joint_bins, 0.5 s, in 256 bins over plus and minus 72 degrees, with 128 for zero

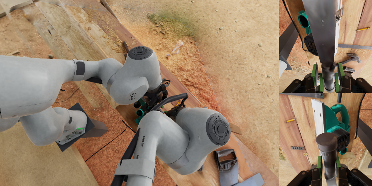R joints -1 -13 31 -140 29 133 101, 402 -24 247, 0 26 -97, -100 0 0, 29. L joints -3 -14 -25 -142 -37 135 -92, 400 21 247, 0 -37 -93, 100 0 -1, 45. Camera 262 -10 878, 19 22 -96, 76 -64 0

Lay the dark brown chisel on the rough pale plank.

128 128 128 128 128 128 128 0 128 128 128 128 128 128 128 134
